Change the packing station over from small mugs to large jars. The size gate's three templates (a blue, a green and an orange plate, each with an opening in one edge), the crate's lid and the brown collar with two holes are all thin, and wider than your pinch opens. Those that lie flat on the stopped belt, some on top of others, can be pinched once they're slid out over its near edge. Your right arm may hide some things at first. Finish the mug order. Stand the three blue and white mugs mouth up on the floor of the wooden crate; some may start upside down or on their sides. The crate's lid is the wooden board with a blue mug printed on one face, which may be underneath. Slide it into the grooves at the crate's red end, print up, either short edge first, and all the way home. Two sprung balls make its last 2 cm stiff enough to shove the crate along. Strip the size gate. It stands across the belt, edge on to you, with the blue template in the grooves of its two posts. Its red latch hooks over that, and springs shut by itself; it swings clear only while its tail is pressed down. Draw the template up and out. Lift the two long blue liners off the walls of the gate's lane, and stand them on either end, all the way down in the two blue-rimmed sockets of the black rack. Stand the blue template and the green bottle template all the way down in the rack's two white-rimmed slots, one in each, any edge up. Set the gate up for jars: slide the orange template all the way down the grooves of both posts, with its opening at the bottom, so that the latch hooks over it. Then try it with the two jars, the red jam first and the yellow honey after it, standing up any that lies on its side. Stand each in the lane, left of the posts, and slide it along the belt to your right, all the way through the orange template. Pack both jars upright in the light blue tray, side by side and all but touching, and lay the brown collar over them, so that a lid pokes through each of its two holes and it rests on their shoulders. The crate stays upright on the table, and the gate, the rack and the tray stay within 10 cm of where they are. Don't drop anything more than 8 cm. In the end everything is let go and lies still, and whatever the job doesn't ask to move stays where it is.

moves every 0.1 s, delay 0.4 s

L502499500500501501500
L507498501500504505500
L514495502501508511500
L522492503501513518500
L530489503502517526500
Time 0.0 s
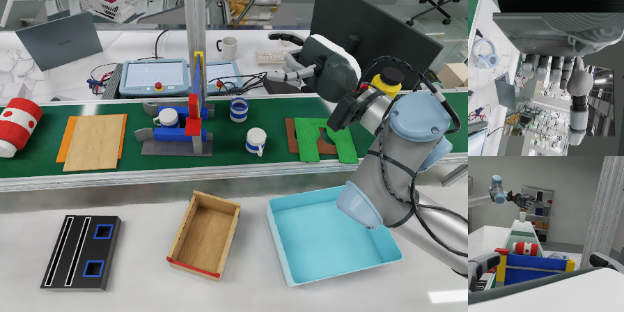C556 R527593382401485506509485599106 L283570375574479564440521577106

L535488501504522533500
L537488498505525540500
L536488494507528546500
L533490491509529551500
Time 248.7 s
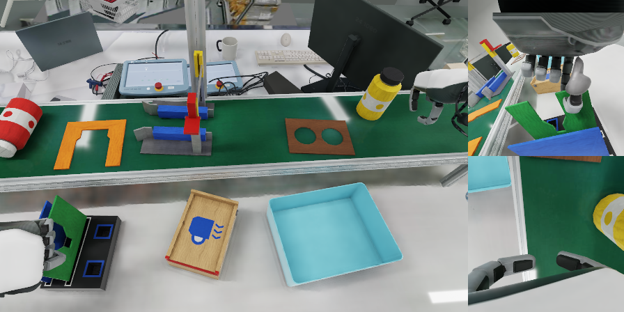C556 R627626373500600500494500600022 L401658290493594533600506504003

L500507500
L500506499
L500505497
L500504496
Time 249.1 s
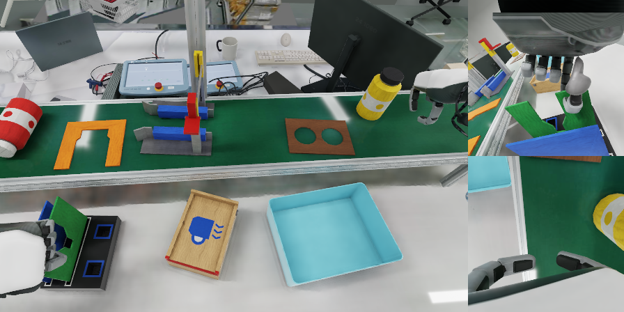C556 R627626373500600500494500600022 L401659290492594533600507504003

L500503495
L500504496
L500505498
L500506499
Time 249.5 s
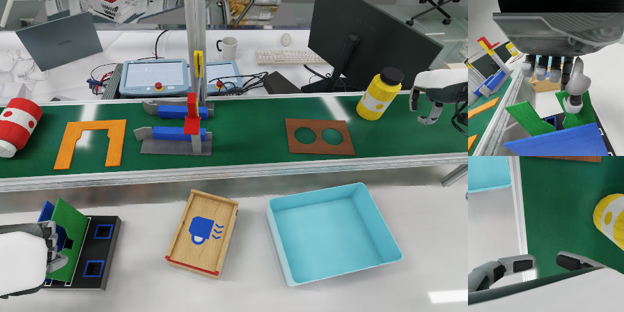C556 R627626373500600500494500600022 L401661289492594533600507504003

L500508499
L500508502499499500500
L501508504498499501500
L501507505496499501500
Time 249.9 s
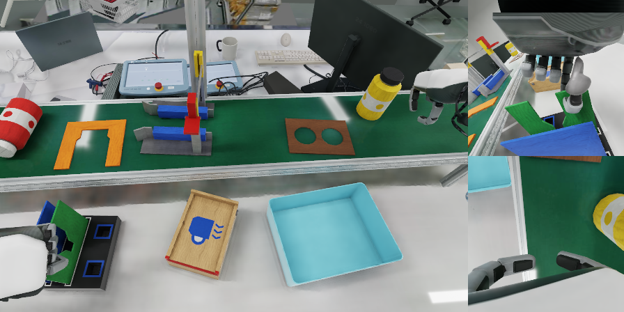C556 R627626373500600500494500600023 L401662288492594533600506504003

L502505505497500501500
L502504506496500501500
L501503506497500501500
L501503506497500501500
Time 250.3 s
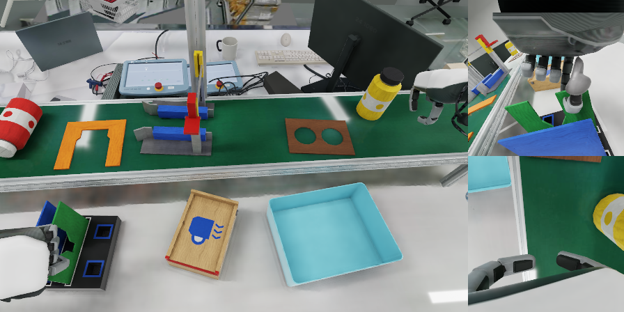C556 R627626373500600500494500600023 L401664288492594533600507505003

L501503506497500501500
L501503506497500501500
L501503505497500501500
L501503504
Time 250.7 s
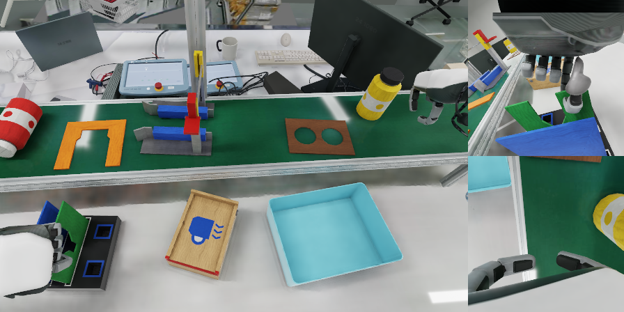C556 R627626373500600500494500600023 L402665290491595530600508504003

L501503503
L500503502
L500503502
L500504501
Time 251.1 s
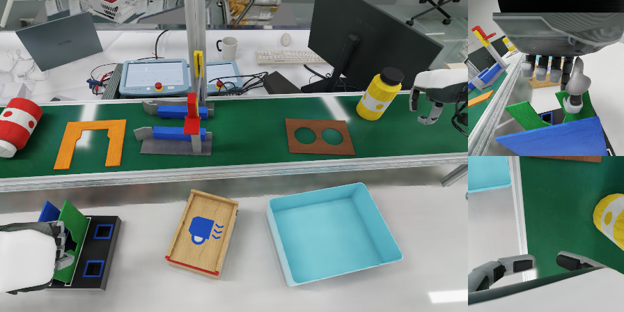C556 R627626373500600500494500600023 L402666291490596528600509504003

L500504501
L501504501
L501504501
L501504501
